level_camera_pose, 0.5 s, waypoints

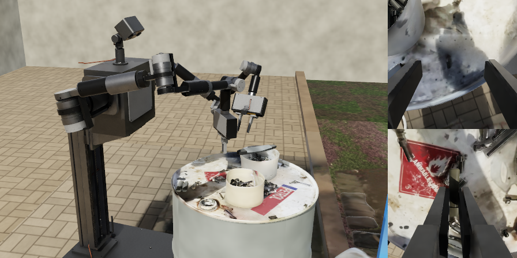R 128 715 1700, 1 100 0, 31 0 -95, 6. L 232 704 1924, -25 87 -43, -87 0 50, 44. Camera 856, 0 34 94, 100 0 0
R532679675501600500531500405006 L558676731475587457413500550044

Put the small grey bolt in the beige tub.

R547681643501600500517499401000 L558676731475587457413500550043
